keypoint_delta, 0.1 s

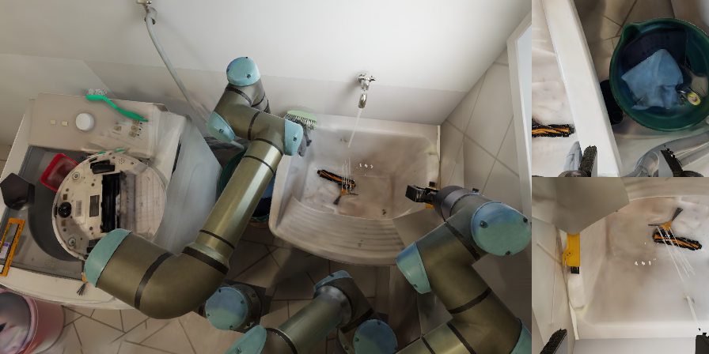R 334 778 243, 9 87 48, -98 -1 20, 88. L -93 911 502, 7 100 1, -89 6 45, 46. Camera 1391, -9 93 36, 99 10 0

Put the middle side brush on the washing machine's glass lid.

L611524462498501502504499494
